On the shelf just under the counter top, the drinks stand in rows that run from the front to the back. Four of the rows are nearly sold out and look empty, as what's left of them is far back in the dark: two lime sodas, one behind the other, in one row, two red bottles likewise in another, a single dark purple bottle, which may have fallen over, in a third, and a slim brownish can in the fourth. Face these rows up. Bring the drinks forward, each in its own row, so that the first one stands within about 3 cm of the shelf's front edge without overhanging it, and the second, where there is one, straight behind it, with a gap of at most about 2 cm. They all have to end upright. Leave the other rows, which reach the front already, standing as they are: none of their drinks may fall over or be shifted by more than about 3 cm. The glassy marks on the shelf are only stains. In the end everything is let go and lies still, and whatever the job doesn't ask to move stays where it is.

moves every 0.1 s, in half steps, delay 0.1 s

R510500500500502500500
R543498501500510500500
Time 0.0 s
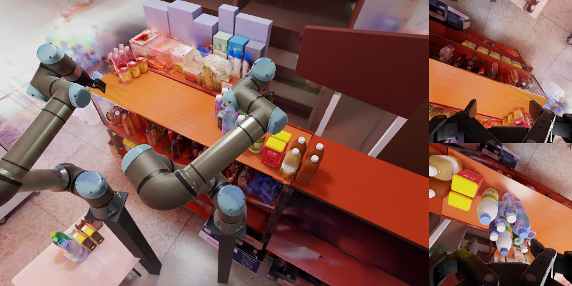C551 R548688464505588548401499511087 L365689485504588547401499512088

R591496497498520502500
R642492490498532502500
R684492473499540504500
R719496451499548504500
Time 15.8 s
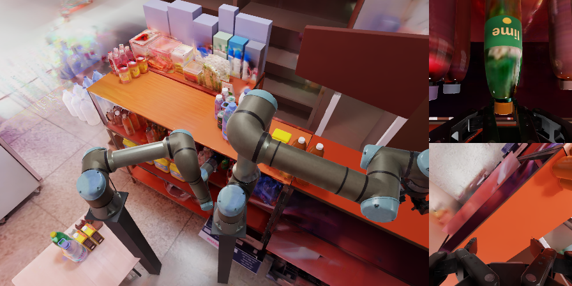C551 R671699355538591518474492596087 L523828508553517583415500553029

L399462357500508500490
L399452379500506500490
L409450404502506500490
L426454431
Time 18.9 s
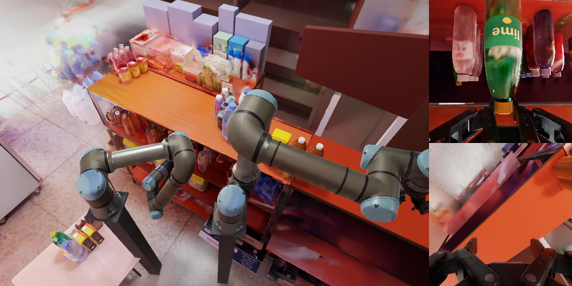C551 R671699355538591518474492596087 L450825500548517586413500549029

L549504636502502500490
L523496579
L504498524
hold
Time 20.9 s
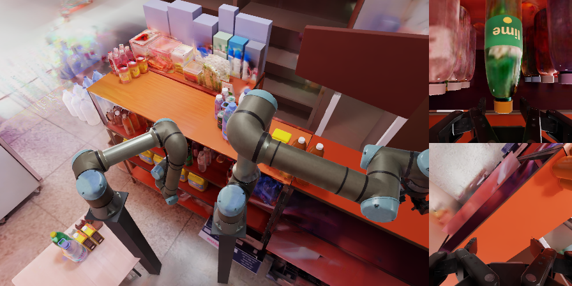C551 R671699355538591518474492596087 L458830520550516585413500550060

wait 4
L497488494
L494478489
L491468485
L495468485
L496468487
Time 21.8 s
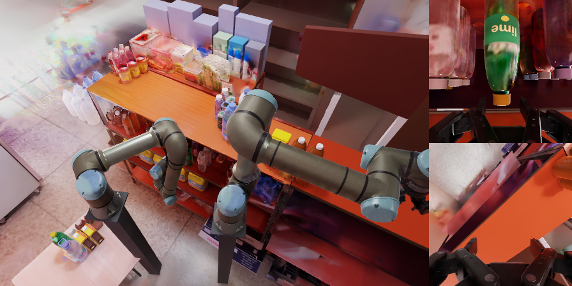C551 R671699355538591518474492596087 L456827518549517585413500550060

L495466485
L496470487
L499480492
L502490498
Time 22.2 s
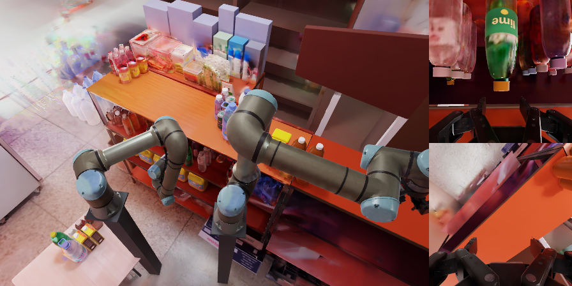C551 R671699355538591518474492596087 L455822516549517585413500550060

L502496500
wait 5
L515500493
L550506473496504501500
L598512443492506503500
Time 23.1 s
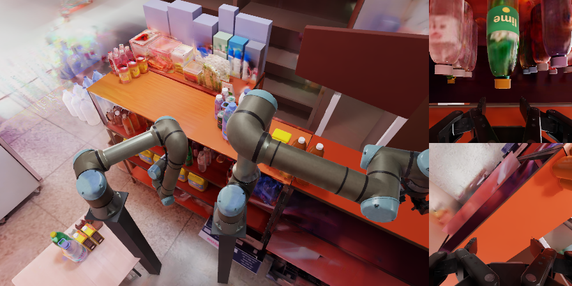C551 R671699355538591518474492596087 L457821515550516585414500550060

L637514410488510504500
L654514381491510506500
L652510365493512505500
L635506362497510507500
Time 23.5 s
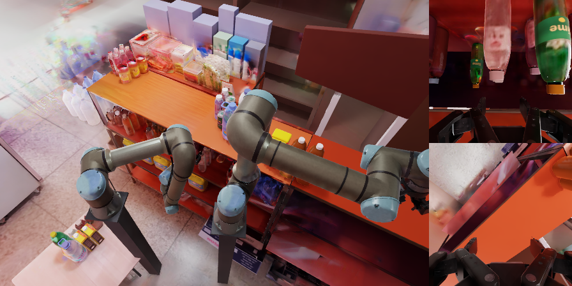C551 R671699355538591518474492596087 L480824498554523581416501555060

L603500379499508504500
L565498416
L528498461
L509500490
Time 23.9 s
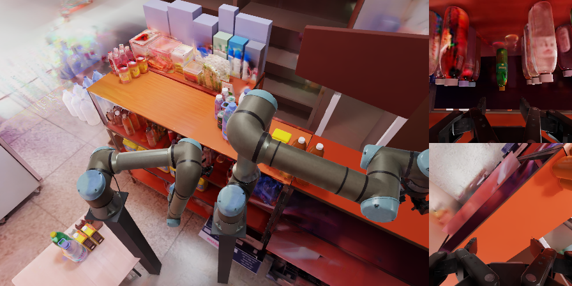C551 R671699355538591518474492596087 L497824479557525579419500559060

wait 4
L505504503
L521514515
L542528533
L562540556502498498500
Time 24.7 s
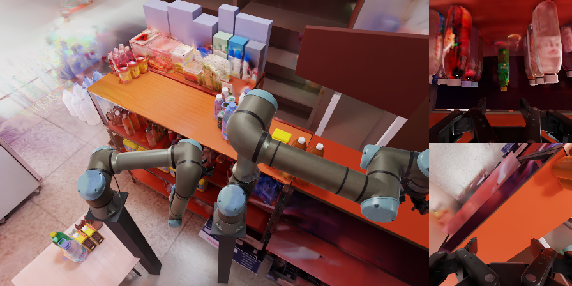C551 R671699355538591518474492596087 L500825480557524579419500559060

L578546576
L589544595503496495500
L594536612504496497500
L594524626507494495500
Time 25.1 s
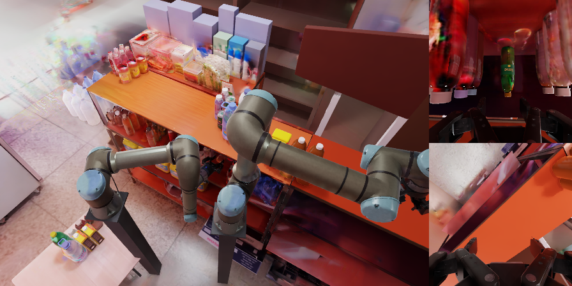C551 R671699355538591518474492596087 L515832494556522580418501557060

L586512640508494497500
L575500644508496497500
L561490644508496497500
L546482632508496497500
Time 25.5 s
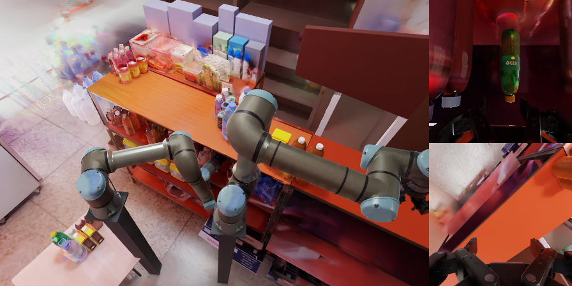C551 R671699355538591518474492596087 L531833518554517582416501555060

L531478614508496499500
L517480588506498499500
L508488558
L502498526
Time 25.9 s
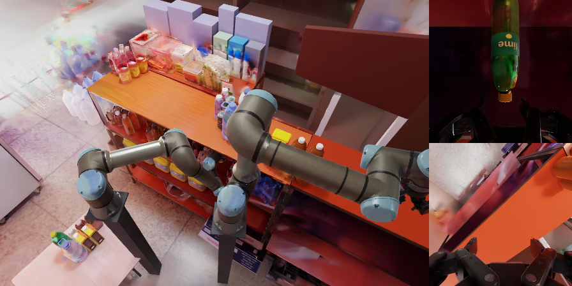C551 R671699355538591518474492596087 L537829537553512584415500553060

L499504506
L496504501
L496504501
hold
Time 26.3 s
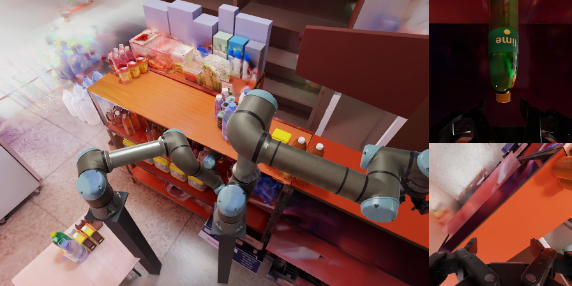C551 R671699355538591518474492596087 L537829539553512584415500553060

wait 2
L506502509
L511504516
L514504522
L512504520
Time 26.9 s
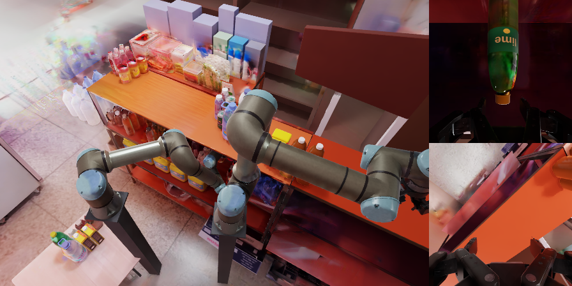C551 R671699355538591518474492596087 L538829541553512584415500553060

L511504518
L509504515
L508502513
L508502513
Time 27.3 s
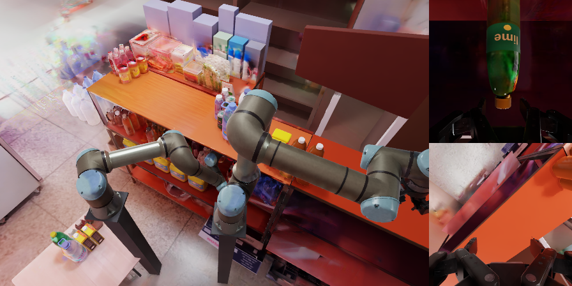C551 R671699355538591518474492596087 L540830544553512584415500553060

L508502513
L508502511
L506502511
L505500507
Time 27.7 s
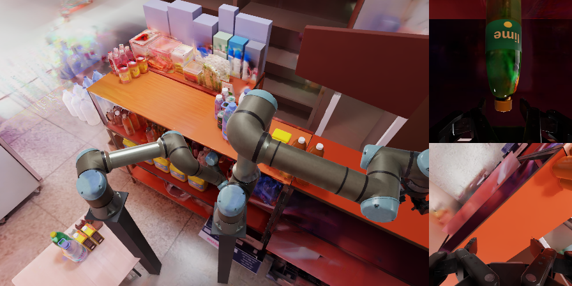C551 R671699355538591518474492596087 L541830546553512584415500553060

L503502508
L505500505
L505500507
L503500506
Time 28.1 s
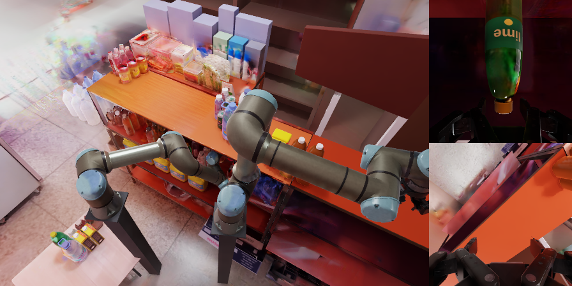C551 R671699355538591518474492596087 L542830548553512584415500553060

L503502504500500500460
L500502502500500502460
L500500500500500502460
L500500500500500500460
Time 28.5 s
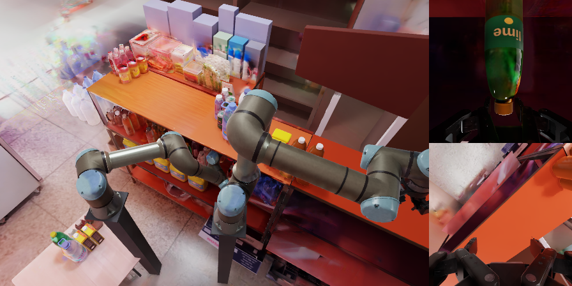C551 R671699355538591518474492596087 L542830548553512584415500553037

L502496500500498498471
L502496500500498498471
L500500500500500500471
hold
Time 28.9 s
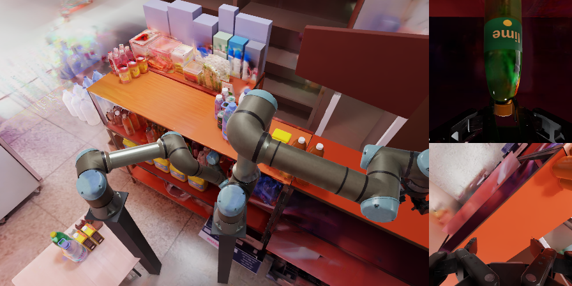C551 R671699355538591518474492596087 L542830548552512584415500553030

hold
hold
hold
L500486500
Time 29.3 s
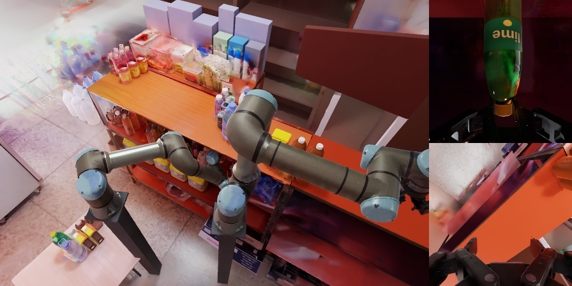C551 R671699355538591518474492596087 L542830548553512584415500553030

L500476500
L500476500
L502488500
hold
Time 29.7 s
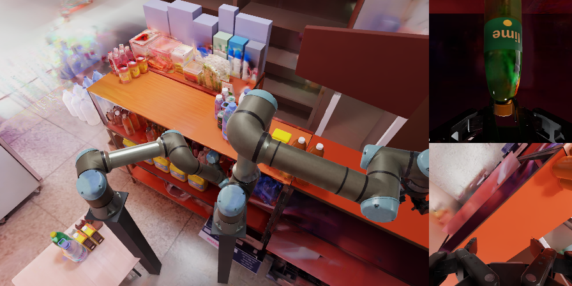C551 R671699355538591518474492596087 L542827548553512584415500553030

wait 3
L498502490
L489504461500498500490
L479506422498496500490
L463500387498494500490
L445494367500494500490
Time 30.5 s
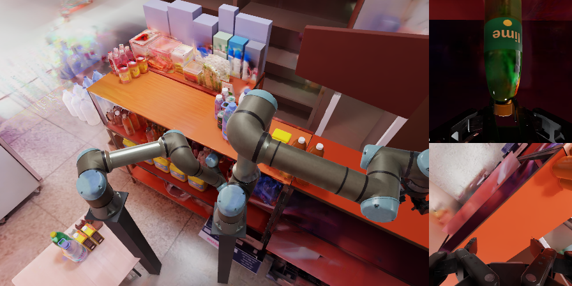C551 R671699355538591518474492596087 L540828540551513585414500552030

L428484360500492500490
L419476368500492500490
L418468384500494500490
L426468411502496500490
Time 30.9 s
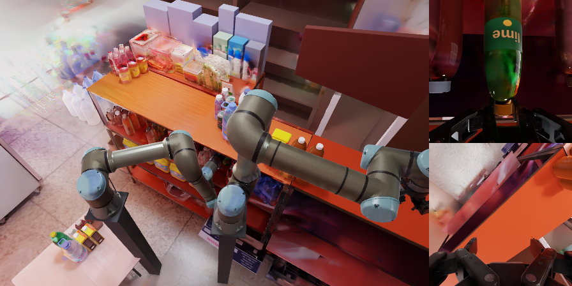C551 R671699355538591518474492596087 L526826516547513587412500548030

L450476443
L477488473
L497496492
hold
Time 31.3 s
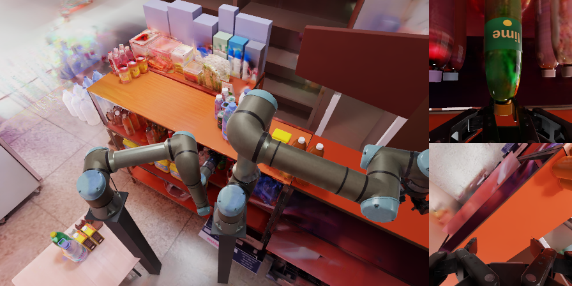C551 R671699355538591518474492596087 L518822506546512588411500546030

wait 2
L498506500
L498514500
L496520501
L494522503
L494520503
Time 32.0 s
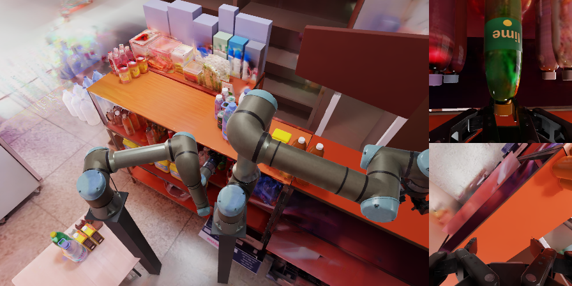C551 R671699355538591518474492596087 L518824506546512588411500547030

L494520503
L496514501
L496514501
L496512503
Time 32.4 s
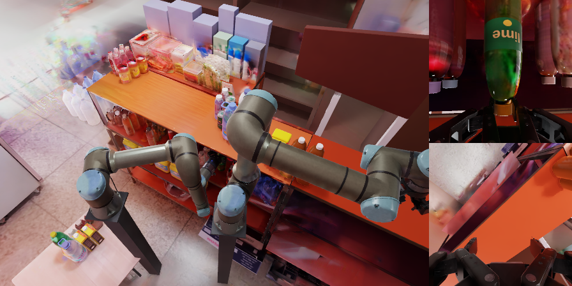C551 R671699355538591518474492596087 L518827506546512588412500547030

L496514503
L498512502
L498510500
L498510500
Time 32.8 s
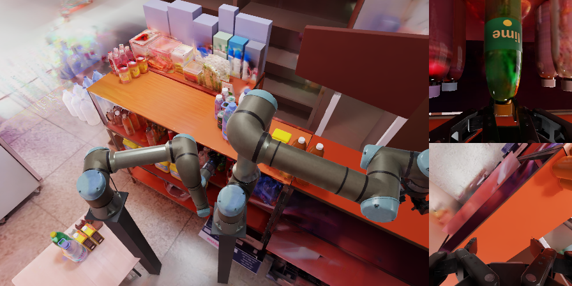C551 R671699355538591518474492596087 L518828507546512588411500547030

L496510501
L498512500
L498510500
L498506500500500500531
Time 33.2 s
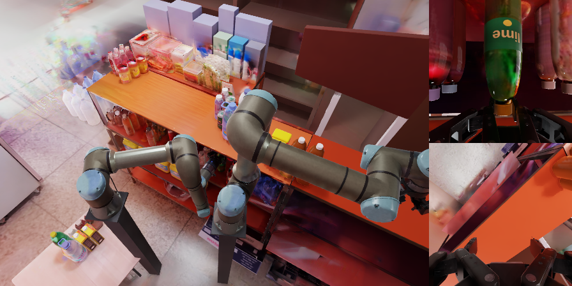C551 R671699355538591518474492596087 L518829507546512588411500547030

L496504501500500500531
L496504501500500500531
L498504500500500502523
L498506500500500502511
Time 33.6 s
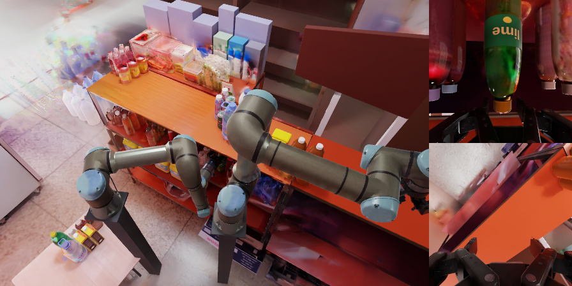C551 R671699355538591518474492596087 L518829507546512588412500547055

L498504500
hold
hold
hold
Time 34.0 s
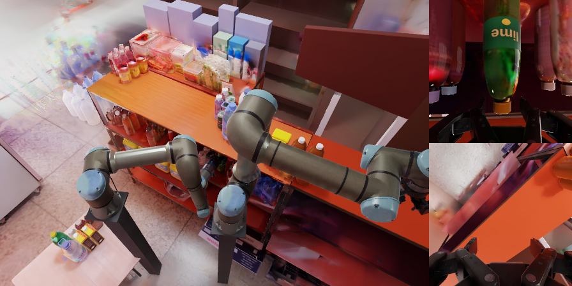C551 R671699355538591518474492596087 L518830507546512588412500547060

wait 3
L497492494
L494484489
L496484490
L501490494
L504496499
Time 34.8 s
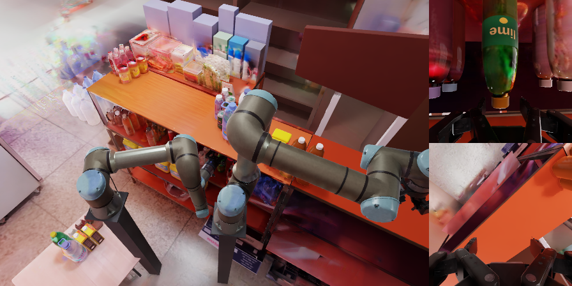C551 R671699355538591518474492596087 L516828506546512588411499546060

L502496500
L504498499
L504498499
L502498500
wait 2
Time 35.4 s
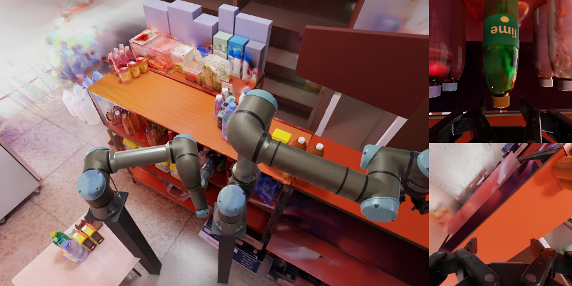C551 R671699355538591518474492596087 L517828506546512588411500547060

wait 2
L484502464
L443504392502506498500
L400500336502510498500
L399492357502510500500
L441494429
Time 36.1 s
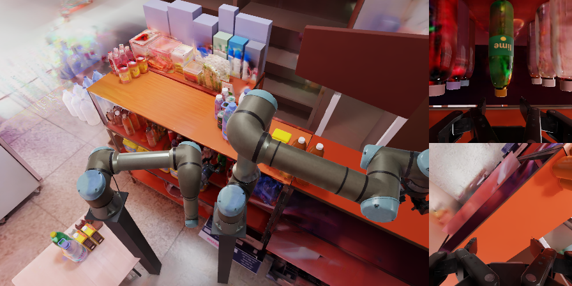C551 R671699355538591518474492596087 L506828487550511586413500550060

L483500483
hold
L498504500
hold
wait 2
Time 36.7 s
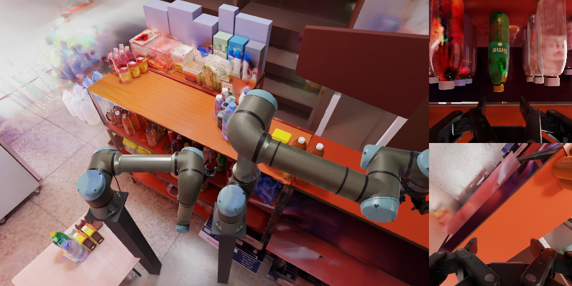C551 R671699355538591518474492596087 L501827481551511586414500551060

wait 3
L479502520
L426508565498500502500
L353514614494498503500
L293514634493498505500
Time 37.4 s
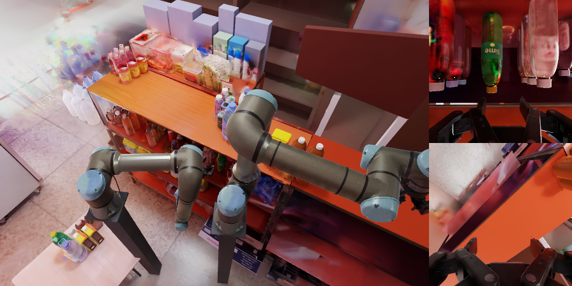C551 R671699355538591518474492596087 L494828488551512585414500551060

L274508615493498505500
L292500579495500505500
L357496542
L432496516
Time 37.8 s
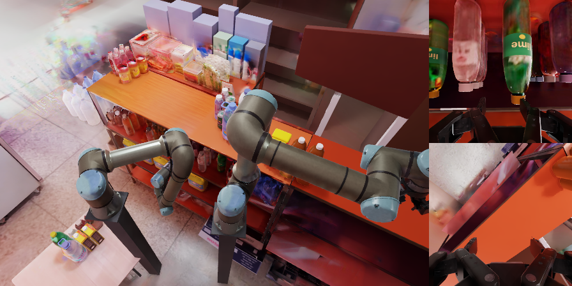C551 R671699355538591518474492596087 L457829506549517585413500550060

L482500503
hold
hold
hold
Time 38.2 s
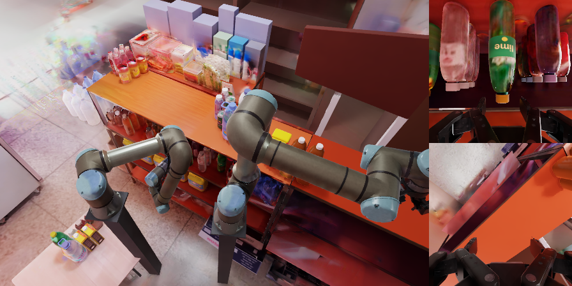C551 R671699355538591518474492596087 L451829507549517585414500550060

hold
L506498511
L512500522
L517500530
L517500528
L514498524
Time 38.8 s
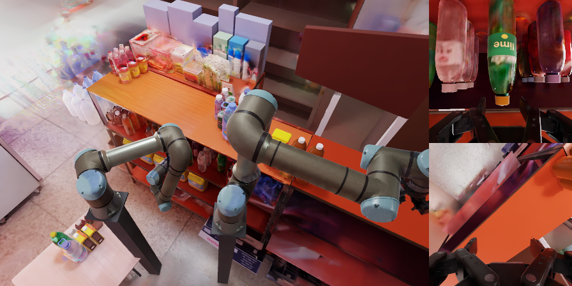C551 R671699355538591518474492596087 L453830511549517585414499550060

L512498522
L512498520
L511500518
L511500516
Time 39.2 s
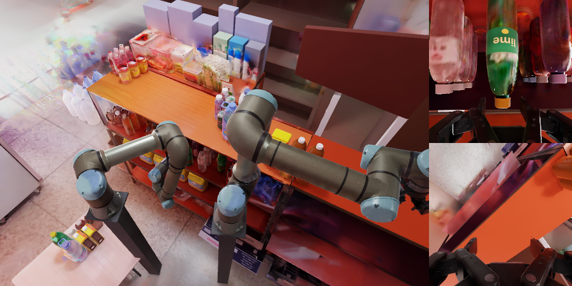C551 R671699355538591518474492596087 L455830515549517585414499550060

L509500515
L509498515
L508498513
L508498511
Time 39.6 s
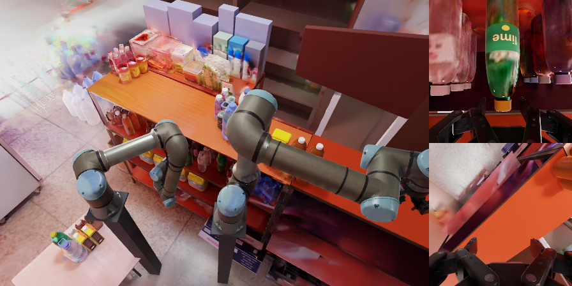C551 R671699355538591518474492596087 L457830517549517585414499550060

L505498507
L505498507
L505498507
L506498509
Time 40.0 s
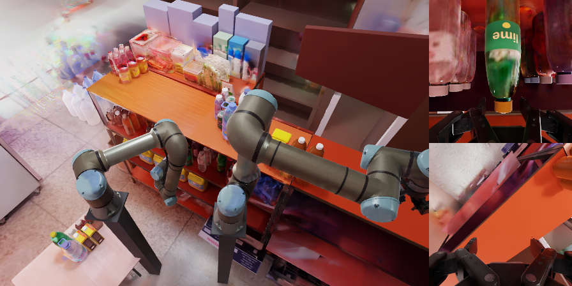C551 R671699355538591518474492596087 L457830519549517585414499550060

L503498508
L503498504498500498460
L502498502498500500460
L502498502500500500460
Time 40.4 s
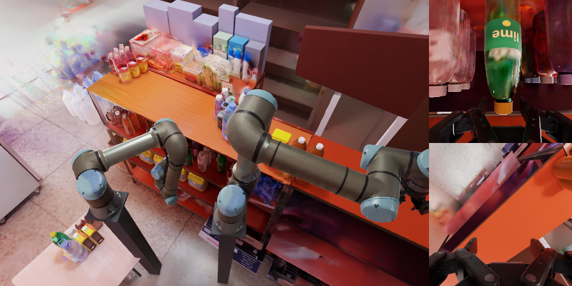C551 R671699355538591518474492596087 L458830519550517585414500550052

L500498502500500500460
L500498500500500498471
L498500500500500500471
L502498500500500500471
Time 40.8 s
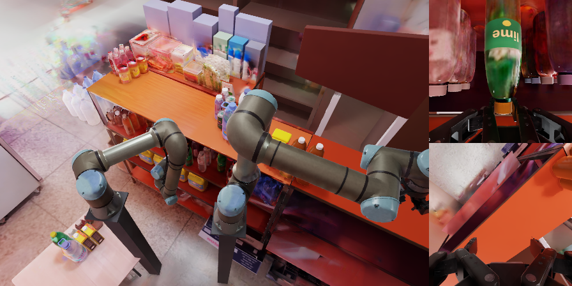C551 R671699355538591518474492596087 L458830520550518585414500550029

hold
hold
hold
hold
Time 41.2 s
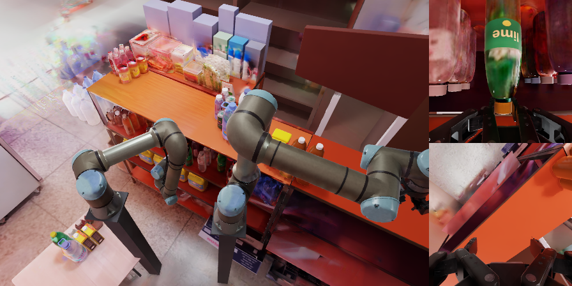C551 R671699355538591518474492596087 L458830520549518585414500550029

L502488500
L500476500
L500478500
L500490500
hold
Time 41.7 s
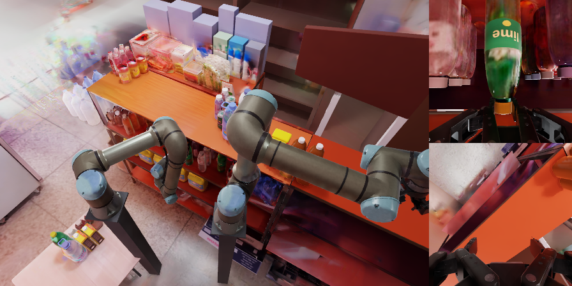C551 R671699355538591518474492596087 L458827520550518585414500550029

hold
L494498475
L477488423
L458474381500498500490
L456472392
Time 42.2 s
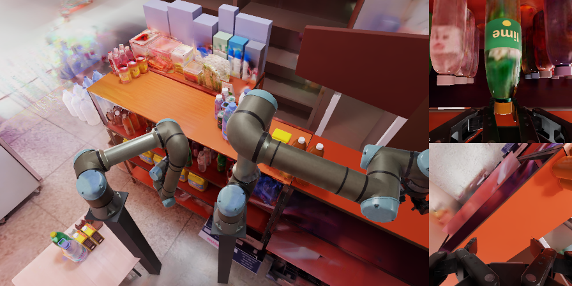C551 R671699355538591518474492596087 L456825512549517585413500550029

L473482446
L491496485
hold
hold
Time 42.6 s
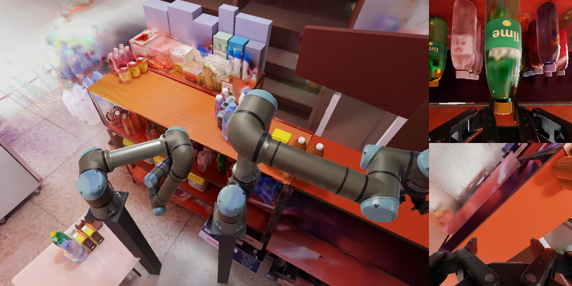C551 R671699355538591518474492596087 L452822502549517586413500549029

hold
L519506493
L574514469498502500490
L643522431498504500490
L695522390498508500490
L702514361500508500490
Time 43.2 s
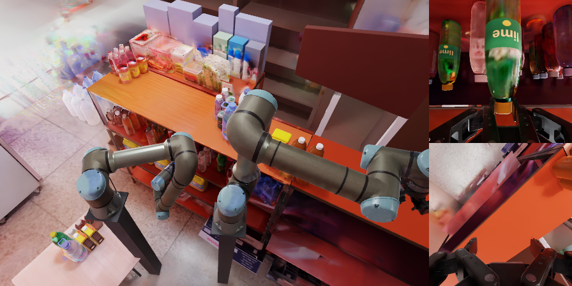C551 R671699355538591518474492596087 L467825494550519585414500551029

L673506357502508500490
L616498391504506497490
L552498447
L514498486
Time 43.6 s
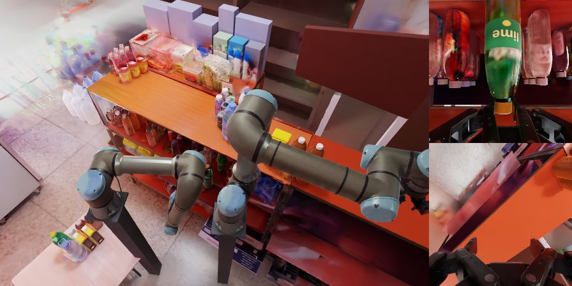C551 R671699355538591518474492596087 L495826472554517583416500555029

hold
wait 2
L524500535498496502490
L568494604498490500490
L586484640500488500490
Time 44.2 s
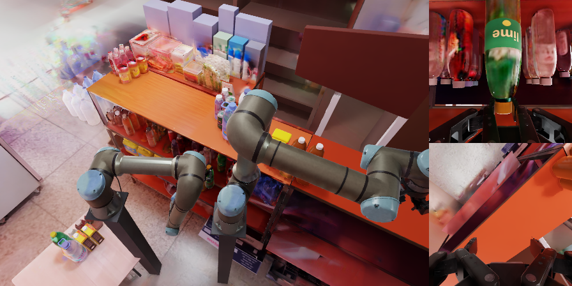C551 R671699355538591518474492596087 L499827475553518583416500554029

L557484598502492498490
L515492532
hold
hold
